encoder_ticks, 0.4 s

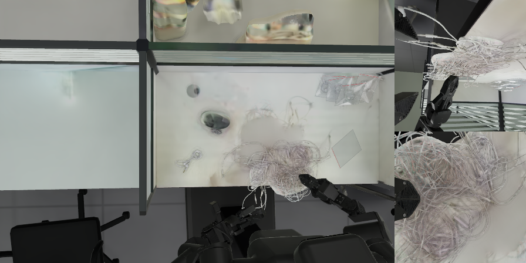R joints 62 -28 -7 -151 21 43 44, 159 -215 42, 30 37 -88, 80 -61 1, 0. L joints 48 49 -42 -117 77 -1 -22, 30 -16 61, 41 -88 -26, 11 -23 97, 80. Camera 378 314 1162, -2 -6 -100, -1 -100 6
2759,1734,1969,326,2287,2537,2552,0,2591,2603,1569,711,2928,2034,1792,80

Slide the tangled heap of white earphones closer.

2776,1735,1937,284,2283,2559,2577,0,2591,2603,1569,711,2928,2034,1792,81
